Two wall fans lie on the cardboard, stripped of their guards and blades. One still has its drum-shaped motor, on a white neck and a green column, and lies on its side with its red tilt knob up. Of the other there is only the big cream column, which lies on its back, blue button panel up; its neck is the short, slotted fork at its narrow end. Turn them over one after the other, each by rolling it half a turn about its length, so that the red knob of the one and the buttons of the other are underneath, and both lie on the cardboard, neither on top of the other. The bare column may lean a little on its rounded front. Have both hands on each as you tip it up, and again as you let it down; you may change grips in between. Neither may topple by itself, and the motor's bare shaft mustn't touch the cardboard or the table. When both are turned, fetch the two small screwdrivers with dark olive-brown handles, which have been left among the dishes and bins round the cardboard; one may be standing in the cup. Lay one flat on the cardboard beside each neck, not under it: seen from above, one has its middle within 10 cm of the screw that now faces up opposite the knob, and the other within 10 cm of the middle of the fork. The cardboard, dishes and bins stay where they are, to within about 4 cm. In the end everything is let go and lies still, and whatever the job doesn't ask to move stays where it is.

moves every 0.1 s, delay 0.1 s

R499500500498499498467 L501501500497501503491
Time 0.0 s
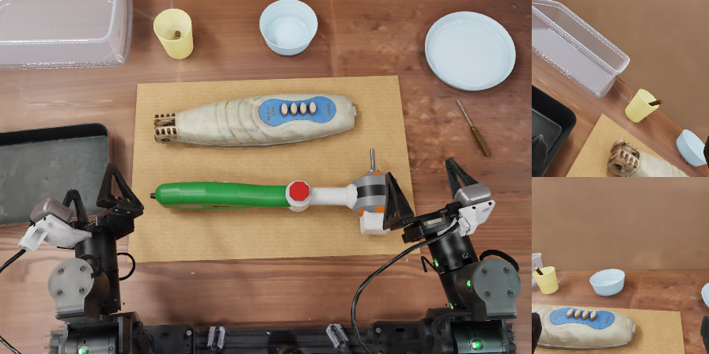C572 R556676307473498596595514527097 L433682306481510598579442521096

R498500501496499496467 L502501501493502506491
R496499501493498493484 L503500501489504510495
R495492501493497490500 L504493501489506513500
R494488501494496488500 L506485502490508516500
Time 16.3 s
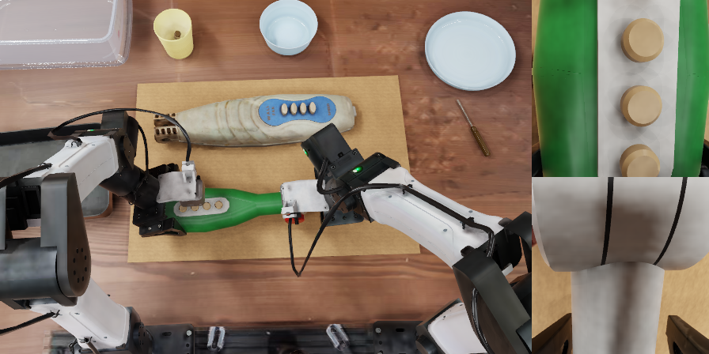C572 R529723308493599513489486598055 L461727302547587484504479402078

R497497505481506502500 L495502503502500503490
R497496506481506502500 L495502503502500503490
R498496506481505502500 L495502503502501503490
R498497505481505502500 L495502503502501503490
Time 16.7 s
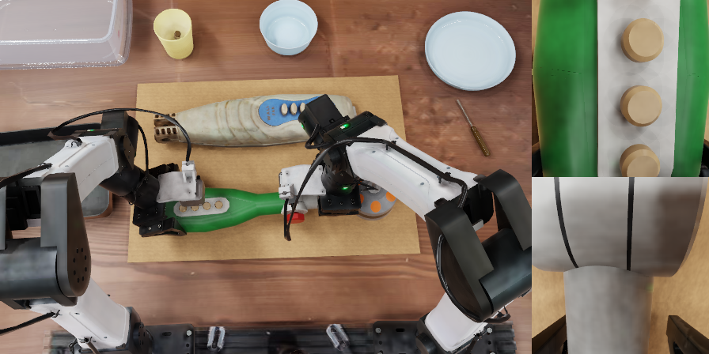C572 R528722308495599486495513599055 L461727302547587484504479402078

R499498504480504502500 L495502503502500503490
R499499504480504502500 L495502503502500503490
R499499503480504502500 L495502502502501503490
R499499503480504501500 L495502502502501503490
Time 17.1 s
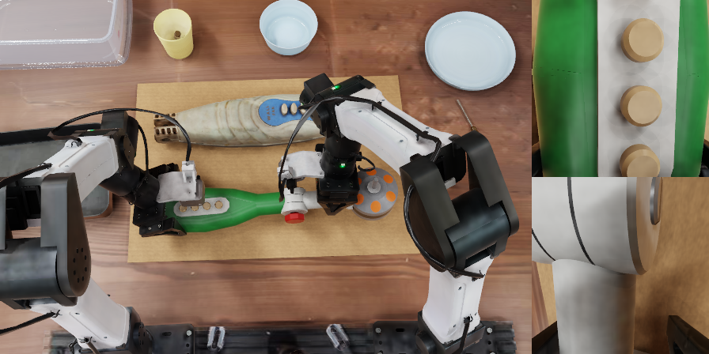C572 R528722307495592461499539592055 L461727302547587484504479402078

R499499501480504501500 L495502503502501503490
R499499500480504501500 L495502503502501503490
R499500500483504502500 L495502503502500503490
R500500501486503502500 L495502503502500503490
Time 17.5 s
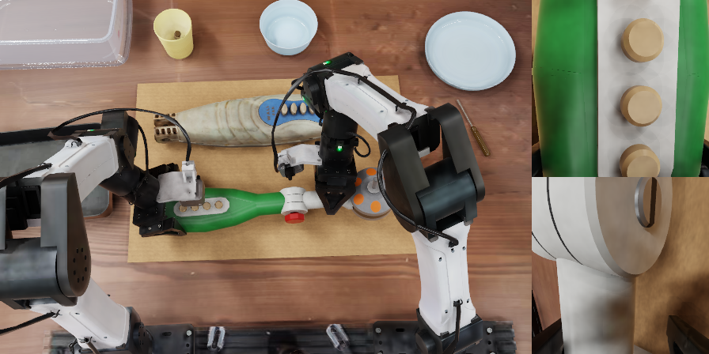C572 R528721306495579439503562579055 L461727302547587484504479402078

R501500500492502502488 L495502502502501503490
R501501499497502502488 L495502502502501503490
R502501500500501501460 L495502502502500503490
R502503502502501501460 L495502503502501503490
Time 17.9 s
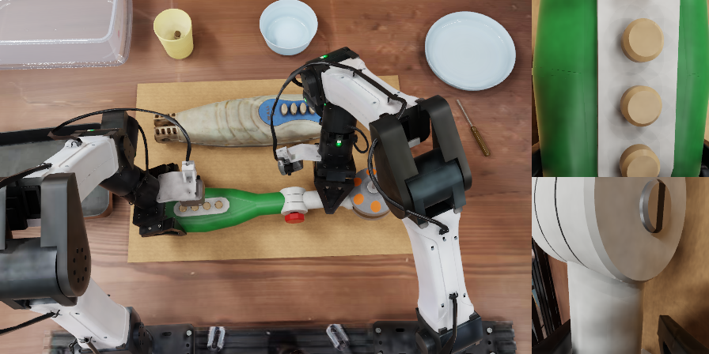C572 R527719304494571430504570571032 L461727302547587484504479402078

R503506506504501501469 L495502502502501503490
R503506506504501501469 L495502502502501503490
R503506506504501501469 L495502502502501503490
R503506506504501501490 L495502502502501503490
R503506506504501501490 L495502503502501503490
R503506506504501501490 L495502502501501503490
R503506506504501501490 L496502502
R503506506504501501490 L496501502502501502490
R503506506504501501490 L495501502502501503490
R503506506504501501490 L495502502501501503490
R503506506504501501490 L496501502
R503506506504501501490 L495501502502501502490
R503506506504501501490 L495502502502501503490
R503506506504501501490 L496502502501501503490
R503506506504501501490 L495502502
R503506506504501501490 L495502502
R503506505504501501490 L496501502502501503490
R503506506504501501490 L496502502501501503490
R503506506504501501490 L495502502
R503506506504501501490 L495502502
R503506506504501501490 L496501502502501503490
R503506506504501501490 L495502502502501502490
R503506506504501501490 L495502502
R503506506504501501490 L496501502501501503490
R503506506504501501490 L496501502501501503490
R503506506504501501490 L495501502502501503490
R503506506504501501490 L495502502502501503490
R503506506504501501490 L496502502
R502503503508501501490 L497499501501502502514
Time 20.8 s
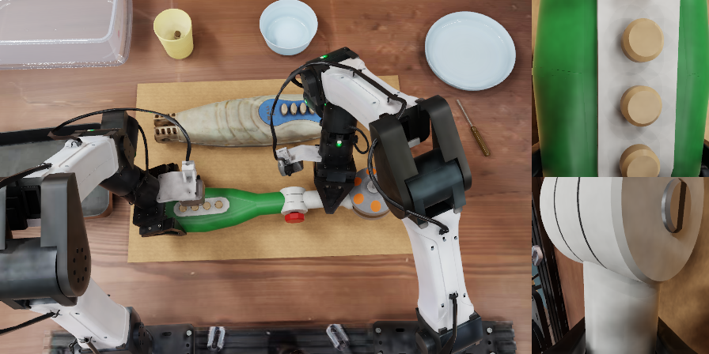C572 R527719304493572431504570572032 L461727302547587484504480402079

R500501501513502501490 L499497501501503502500
R501496503520500501490 L499496502502502502500
R502492507525499501490 L500495502501501501490
R502488511528498501490 L500494502500500501490
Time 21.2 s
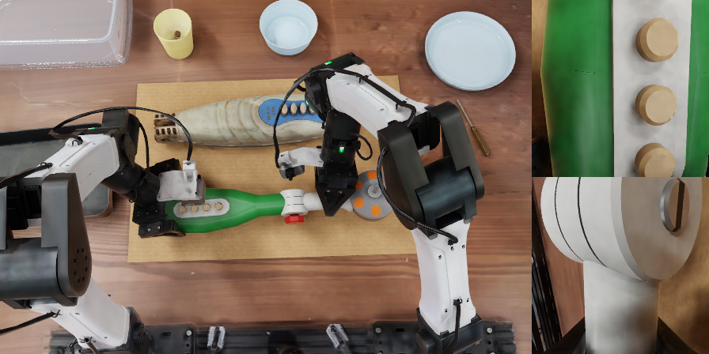C572 R527719302491579440504561579032 L461727303546587484502481402086

R502485516531496501490 L500493504501499501494
R503486517531496501490 L500493507501499502500
R504486515530497502490 L500493506
R505487513529498502490 L499494506500498502500
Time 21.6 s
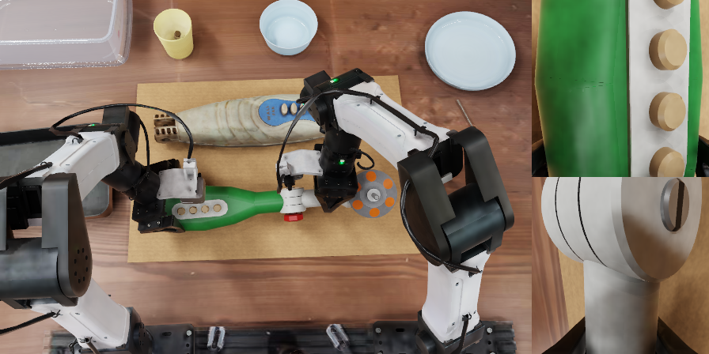C572 R527720306491595469497531595032 L461726304544588484501482402081

R505488513529499503490 L499495505500497502500
R504489513529499503490 L499494505503497503460
R504491513529499503490 L499493505506496504460
R504492511529498504490 L499491506514495506460
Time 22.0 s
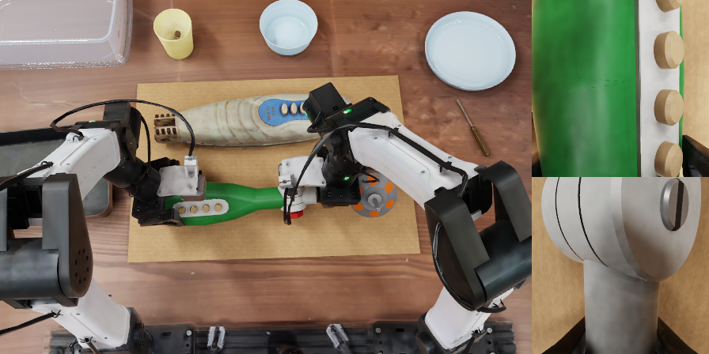C572 R527721308487599491498509600032 L461725307542590487499486401066

R504493511531496504490 L499489501517492506460
R504494510531495504490 L499487494517491506460
R504495509531495503490 L499488493517490506490
R504496507531495502490 L499492491518490504490
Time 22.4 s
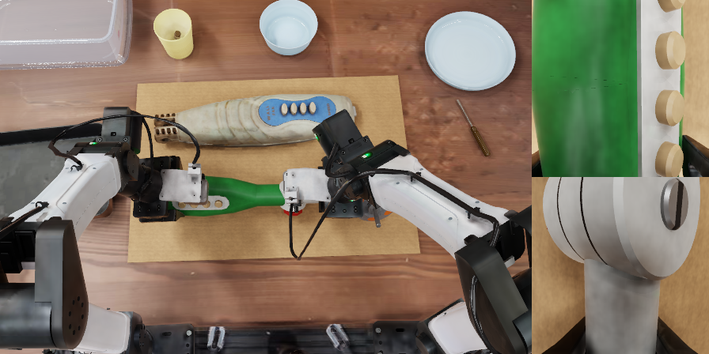C572 R527722310479596519498480598032 L461722309535593512498514401066

R504496505530496500490 L500495488518491502490
R505496501530497498490 L500499486518492500490
R505496499530498497490 L501501486519493499490
R506498499531499497490 L501502486519494498490
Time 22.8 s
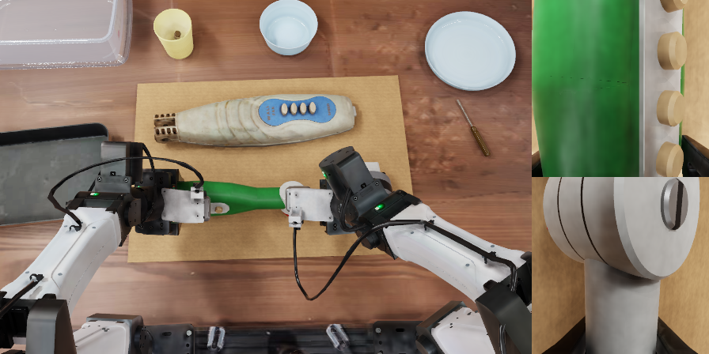C572 R526723310475585546498452588032 L460721308531587538500540408065

R507501498530500496490 L501503485519495498490
R509501497526501496490 L503503486516496497490
R510501496521501495490 L504503486513498496490
R510500497516501495490 L504502488509498496490
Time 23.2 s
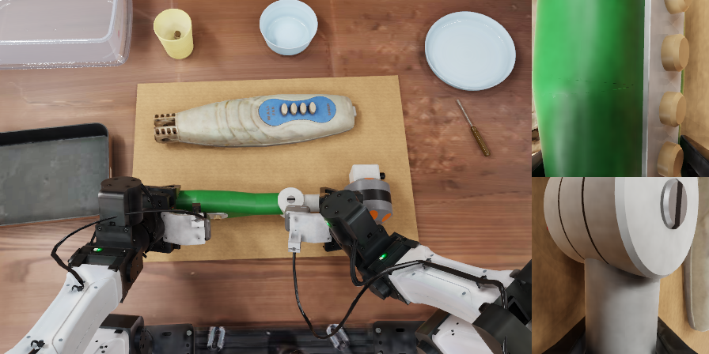C572 R525723309473568568498429571032 L460721305528576559501561421064

R510499498513502495490 L504501490507499496490
R509499499508502496490 L504500494505499497490
R509500500505502496490 L504500495502500497490
R510499502504502496537 L503497497501500497527
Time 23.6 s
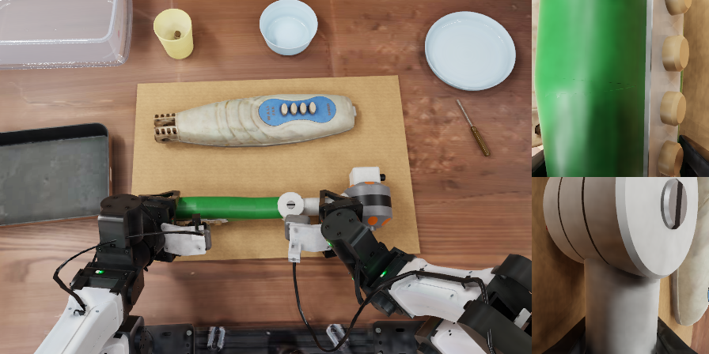C572 R525723308473563573497424565035 L460722304528572563503565424065

R511499504503502496537 L501494499501500497527
R513492498503502497529 L499487495501500497522
R513485492503503498500 L498482491501500497500
R514474486503504500500 L495468492504500497500
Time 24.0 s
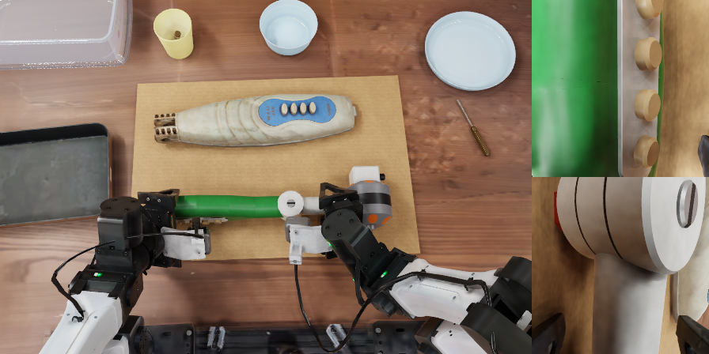C572 R527722306474565571492425565067 L459721300529575560502562422089

R514466484505504502500 L494461492505500497500
R514454488505506504500 L492452492506500497500
R514445492503507505500 L491445493505500497500
R508445515497507506500 L493447509498500497500
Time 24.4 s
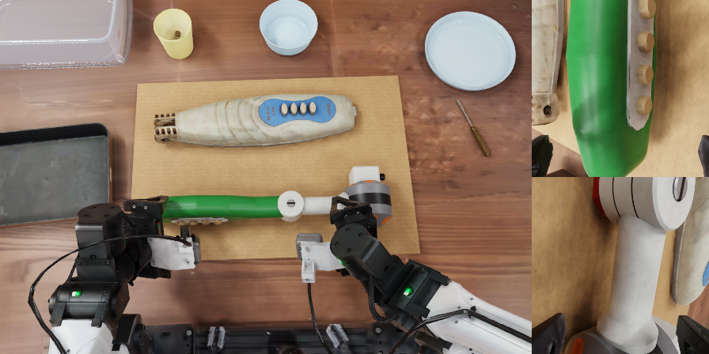C572 R532714297477570568486429569067 L456709295528575560504561421089

R503449534492506508500 L497453523491501496500
R502468543485502506500 L499470533485500496500
R499484540482497503500 L499483536483499496500
R495491528486495504500 L499489528489498496500
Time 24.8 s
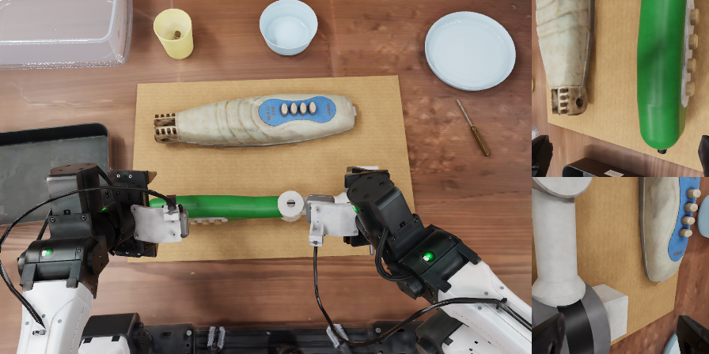C572 R535702312481581556494442581067 L454698306530584544504546411089

R494490529487494505500 L499492529488498496500
R498491534486496504500 L499492531486497496500
R499492532489497503500 L500493529489497497500
R499493533489497503529 L500495530488496497500
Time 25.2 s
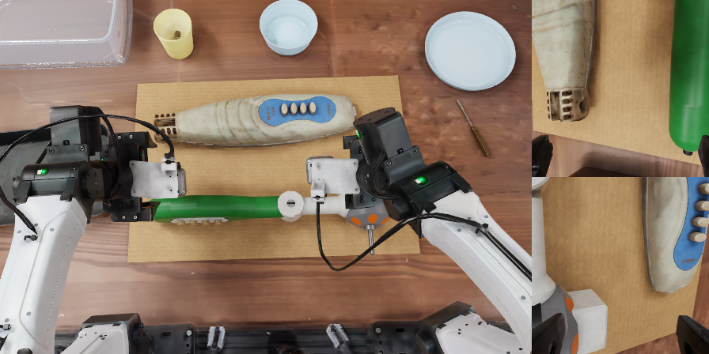C572 R534701321478588541493456590067 L454697315531589532504533406089

R501494535486497502529 L499495532486495497500
R501494533490498502514 L499497530488495497500
R501495535490498503500 L499499530487496497500
R502495536487499502500 L499499532485496497500
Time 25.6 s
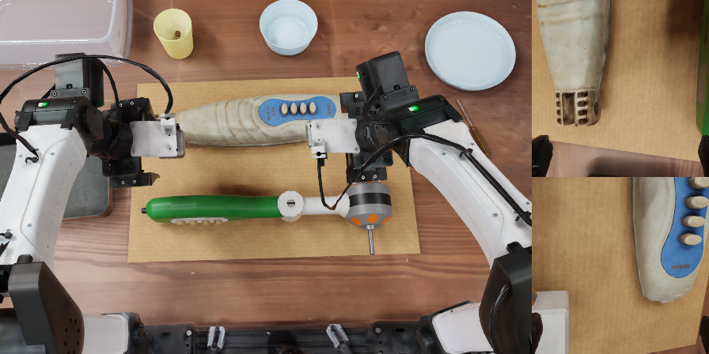C572 R535701330477594524490474596096 L453697324532593517506516401089

R503496533491500502500 L499499529489496498500
R503499533491500502500 L500503528489495498500
R504497533488499501500 L500502528486495498500
R505500540487499501500 L499507533486495498500
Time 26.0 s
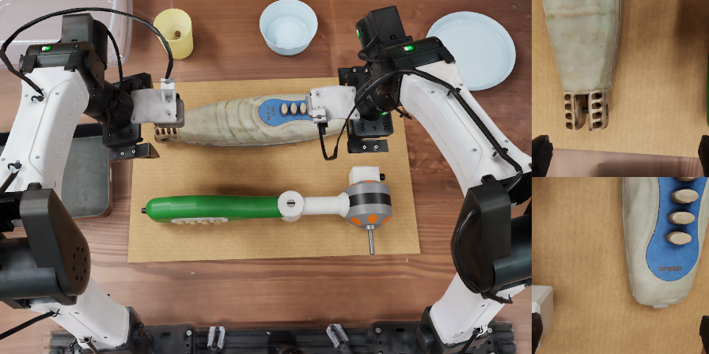C572 R535701340477597507490490599096 L452697335533594503507501400089

R506504537489500501500 L500513528486496498500
R505503526494500502500 L501510517491496498500
R504502521496500502500 L501508514493496498500
R504502518495500501500 L502506511492496498500
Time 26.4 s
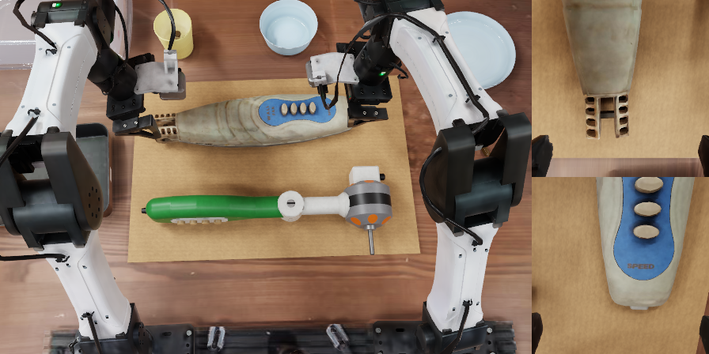C572 R535702350477597493488504599096 L452702343534594490507487401089

R504505519495500501500 L502509512492496498500
R505506514497501500500 L502509507494496498500
R504507509499501500500 L504508503496496499500
R504505505499501500500 L505505500497496499500
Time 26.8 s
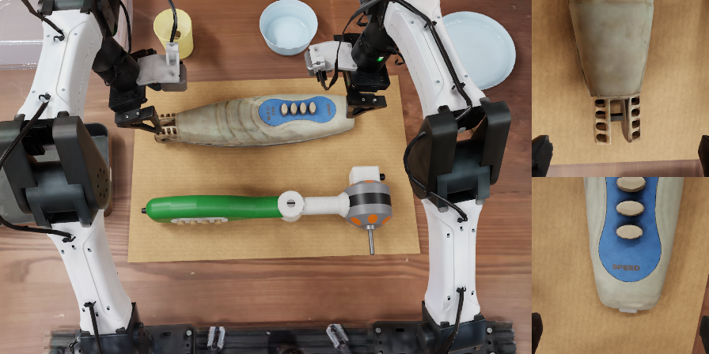C572 R535705354476596488487509599096 L452705345534593486508482402089

R504507504 L505506500497496499500
R503509503498502500500 L506508500496496499500
R503510503 L506510500496496498500
R503509503498502500500 L506510500496497498500
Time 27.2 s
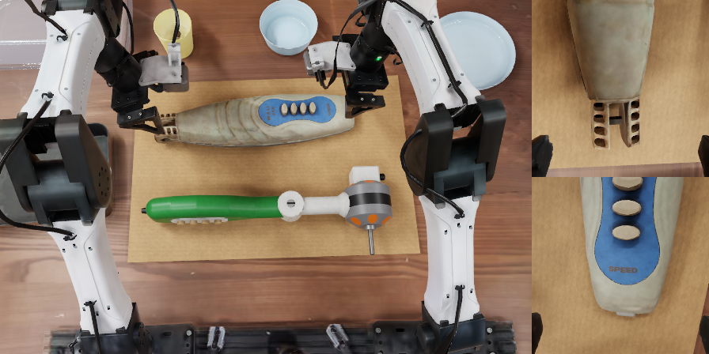C572 R535707354476596486487511599096 L453706345534593484508480402089

R503506503 L505507500497497498500
R503504503 L505504501498497498500
R504502502 L504502501499497499500
R504500502 L504501501499497499500
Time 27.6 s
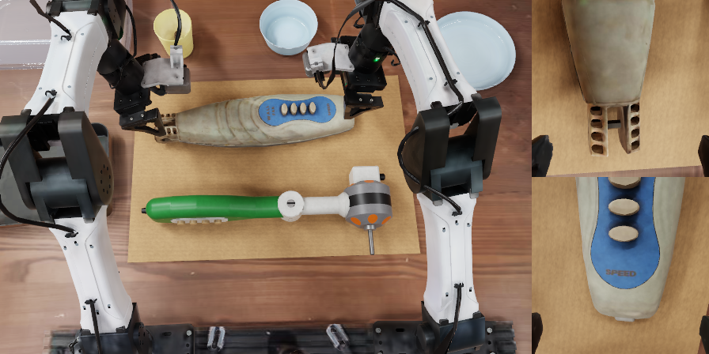C572 R534708354476596486487512599096 L453708344534592483508479403089

R504500502 L504501500498497498500
R504501502 L504502500498496498500
R504502501 L504502502499496499500
R504502501 L504502501499496499500
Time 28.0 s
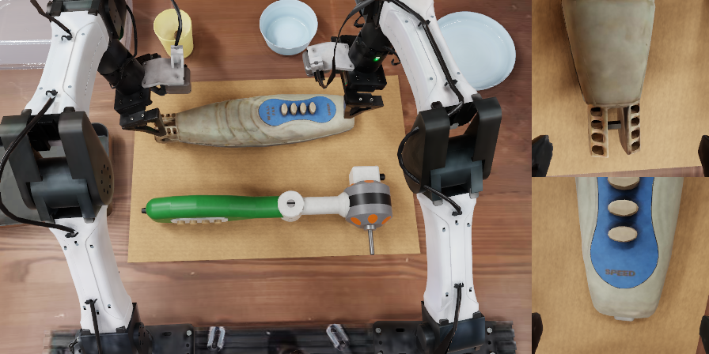C572 R534708354476596486487511599096 L453708344534592483508479403089

R504502501 L504501500498497498500
R504502501 L503501499498497498500
R504502501 L503501500499497498500
R504502501 L503501500499497498500
R504502501 L503501500498497498500
R504502501 L503501500498497498500
R504502501 L503501500499497498500
R504502501 L503501500499497498500
R503502501 L503501500498497498500
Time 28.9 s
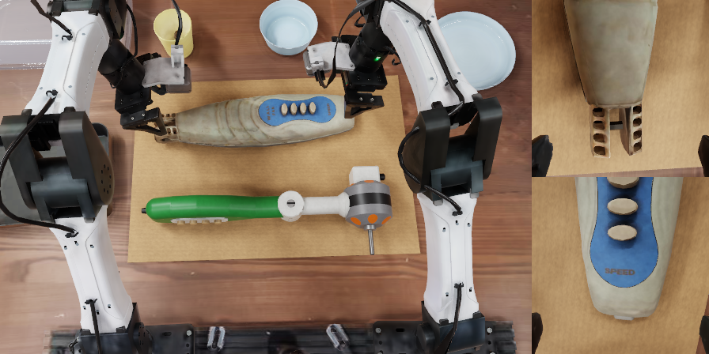C572 R535708355476596486488511599096 L453708345534592483509479403089

R502502500 L503501499498497498500
R502501500 L503501500499497498500
L503501500499497498500
L503501500498497498500
L503501499498497498500
L503501500499497498500
L503501500499497498500
L503501500498497498500
L503501499498497498500
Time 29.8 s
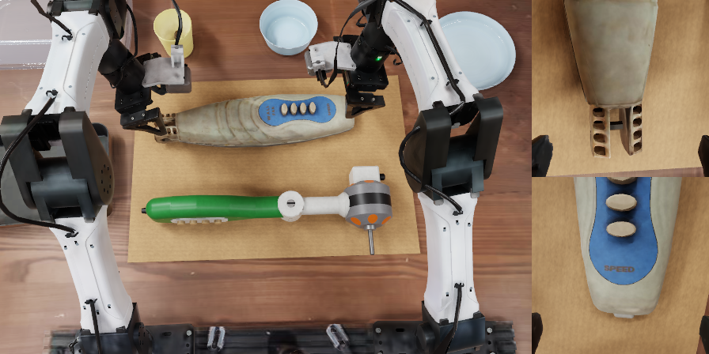C572 R535708355476596486489512599096 L453708345534592483509479403089

L503501500499497498500
L503501500498497498500
R498515500498500499500 L510515500498497498500
R496528500496500499500 L516528500499497498500
R496528498495500499500 L515527495496497498500
R494532495494499499500 L516530488493497498500
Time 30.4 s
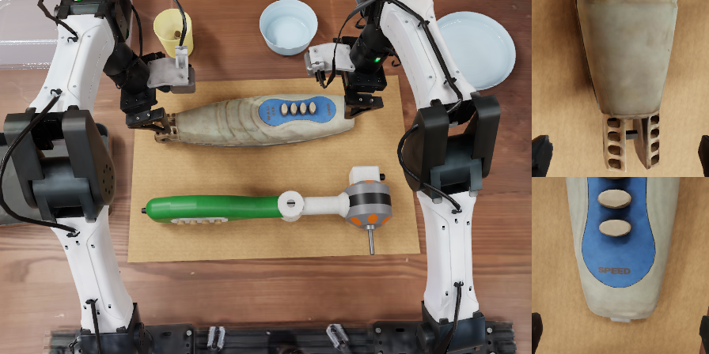C572 R535714355477596483490515598096 L456713346534593485508482402089

R492529495495499500500 L514530491495496498500
R492526495496500500500 L514530489495496498500
R492525493496500500500 L513528487494496498500
R492521493496499500500 L511524488494496498500
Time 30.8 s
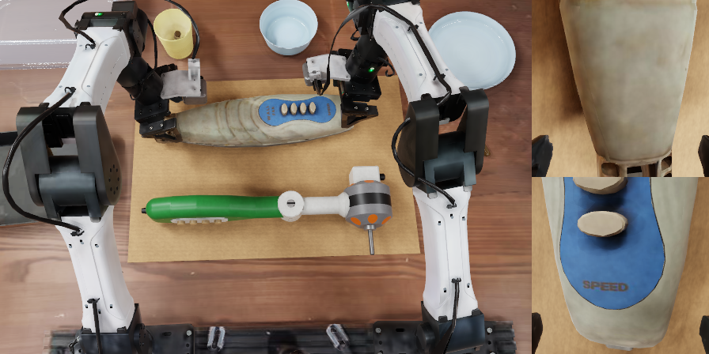C572 R535723354477595480491519598096 L459722346534593486508483402089

R491518492496499500500 L510522488494496498500
R492513494 L507517489494497498500
R492512494 L507515489494497498500
R492511495 L506514490495497498500
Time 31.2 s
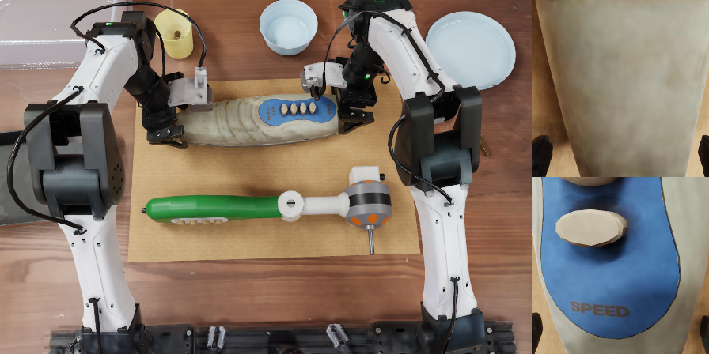C572 R535726354477595478491521597096 L460725345534593485508481402089

R493511494 L507515490495497498500
R493509494 L506514489495497498500
R493510493498498500500 L506513490495496498500
R492511492497498500500 L506511490495496498500
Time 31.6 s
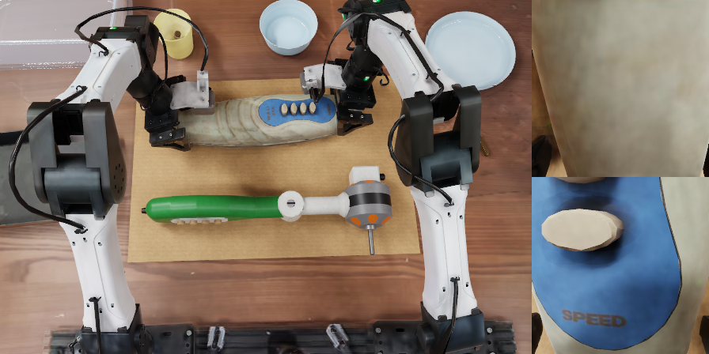C572 R534727354477595478492520598096 L461727345534593485508482402089

R493511493497498500500 L506510492495496498491
R492511493497498500500 L505509494495497498491
R492511493498498500460 L504508494495497498460
R492511493498498500460 L504508495496497498460
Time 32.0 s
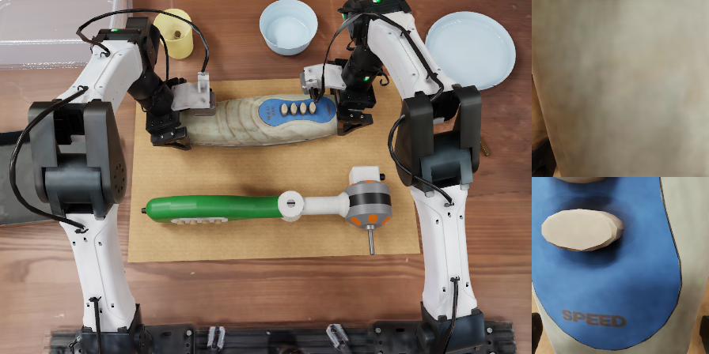C572 R534728354477595478492520598080 L461728345534593485508481402065

R493510492497498499460 L504507496496497498460
R493510492497498499460 L504507495496497498460
R493510493497498500460 L504507496496497498460
R493510493497498500490 L504507496496497498490
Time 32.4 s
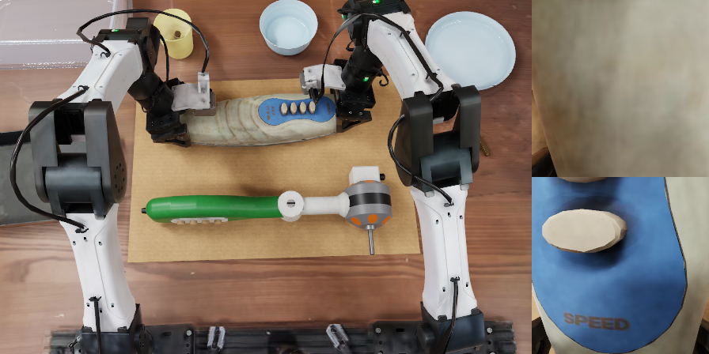C572 R534728354477595478492520598080 L461728345534593485508481402065

R493510493498498500490 L504507496496497498490
R493510494498498500490 L504507496496497498490
R493510492497498499490 L504507496496497498490
R493510492497498499490 L504507496496497498490
R493510493497498500490 L504507496496497498490
R493510493497498500490 L504507496496497498490
R493510493498498500490 L504507496496497498490
R497503497500498500490 L502501498498497499490
R501496499501498500490 L500494501500497499490
R501493500506498500490 L499492502505497499490
R499490500510498500490 L499489503509498499490
R498486500514497500490 L499486501512497499490
R498483502516498500490 L498483502515497500490
R499481502518498500490 L498482503516498500490
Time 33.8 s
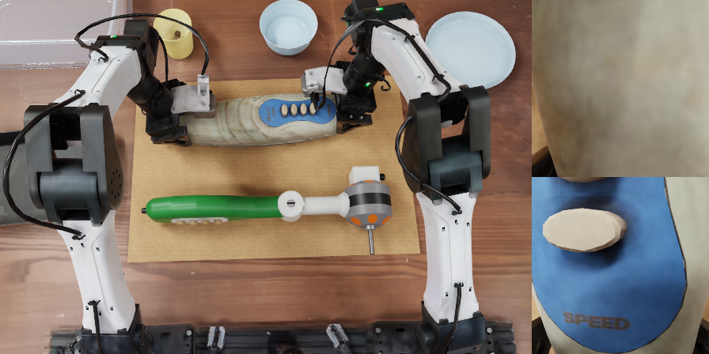C572 R534726353474596490493508599080 L461727345534594496507494400065

R499480503520499499490 L497481505517498500490
R498480503520499499490 L496482505518498500490
R498480503521499498490 L495483504519498500490
R497482501521499498490 L495484503519499500490
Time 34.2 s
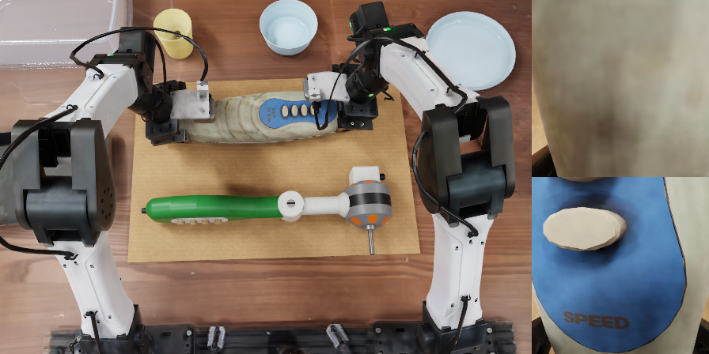C572 R534724354473596508494490599080 L461726347534593512506511401065

R497484500521500498490 L495485503519499500490
R497485499521500498490 L495486502519499500490
R496487498521500497490 L494488501519499500490
R496488498522500497490 L493490501520499499490
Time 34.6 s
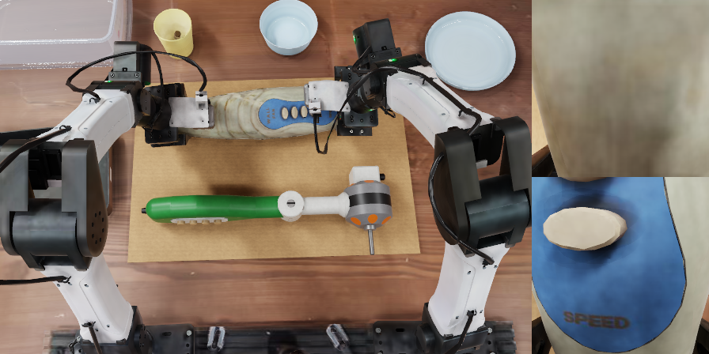C572 R534722354473591530496468595080 L461724349533588533504534406065

R496490497522500497490 L492492500520500499490
R496492495522500497490 L493493498520500499490
R496494494523500497490 L493495497520499499490
R497496494523500496490 L493497495520499499490
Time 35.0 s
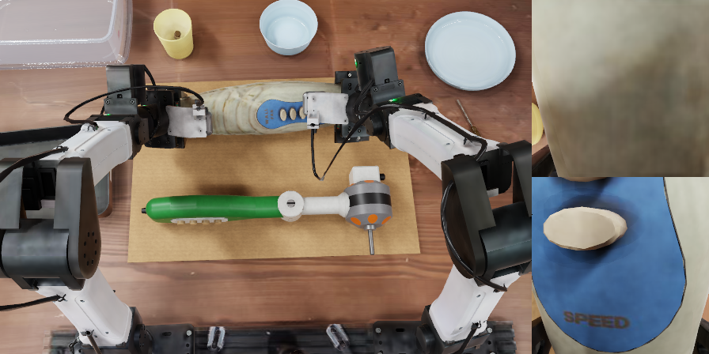C572 R533719356473577558498439579080 L460721353534573559501562422065

R498498493522500496490 L494499494520498499490
R499500493518500496490 L495500492516498498490
R500502493515500496490 L496501491513498498490
R500502494511500495490 L497502492509498498490
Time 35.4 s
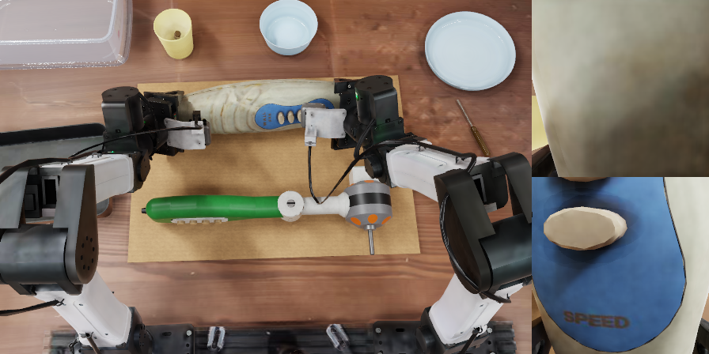C572 R533718355472562573499424564080 L459720353534559573501577437065

R500503495508500495490 L497502493506498498490
R495502494504500496515 L497502494502498498490
R490502492502500496515 L497502495
R491501493497500496515 L497502495
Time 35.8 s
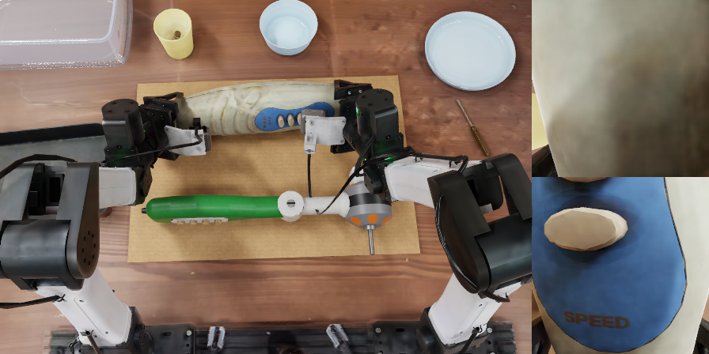C572 R531718354472558577497420560093 L459720353534554577501581442065

R496499497492501496500 L497502495
R500494502487502497500 L497502495
R500493504483502498500 L497502495499498498490
R498492504482502500500 L497502495499498498490
